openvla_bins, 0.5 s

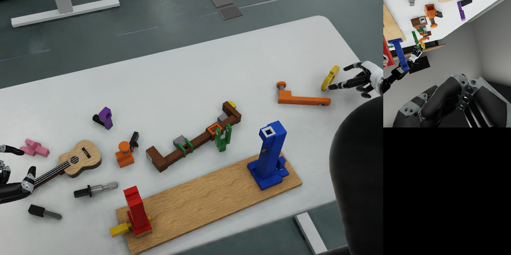R 385 -127 1082, -80 -20 57, 58 -51 63, 88, tips -47 102 183, -42 204 190, -52 124 145, -72 130 134, -91 136 124. L -299 61 747, 69 -49 53, -66 -73 18, 29, tips 51 112 185, 55 177 196, 55 125 144, 76 130 135, 96 133 126. Camera 858, 0 -58 -82

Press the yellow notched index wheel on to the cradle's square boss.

120 128 136 126 128 129 255 128 128 128 128 128 128 128 128 128 128 128 128 128 128 128 128 128 128 128 128 128 92 128 127 128 128 128 128 128 128 128 128 128 128 128 128 128
